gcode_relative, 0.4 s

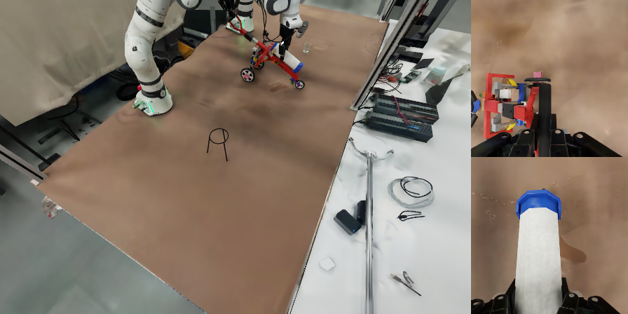R 515 7 178, 5 1 -100, 4 -100 0, 51. L 193 -10 328, 32 -22 -92, -95 -6 -32, 15. Camera 855 -1124 852, -29 49 -82, 87 49 -2

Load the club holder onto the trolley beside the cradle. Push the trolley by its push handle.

T1 G91 G1 X-0.3 Y0.1 Z-0.5 A0.0 B0.0 C0.0 S16.8
T2 G91 G1 X-0.3 Y-0.2 Z-0.1 A0.0 B0.0 C0.0 S0.0
